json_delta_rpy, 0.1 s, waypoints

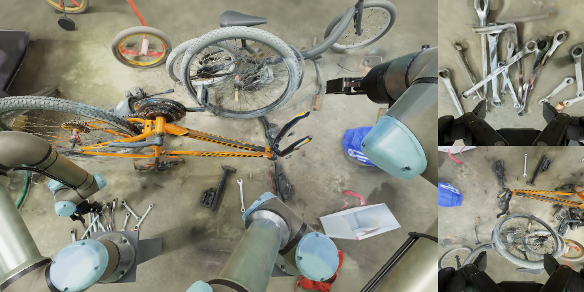R 376 -364 985, 46 2 -89, 0 100 3, 87. L 152 616 113, -46 -17 -87, 33 -94 1, 88. Camera 73 -46 1471, 33 -2 -94, -3 -100 1

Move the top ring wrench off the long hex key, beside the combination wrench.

{"left": {"position": {"x": 7.0, "y": 1.5, "z": -14.5}, "rotation": {"roll": -1.5, "pitch": -5.6, "yaw": -6.3}}}
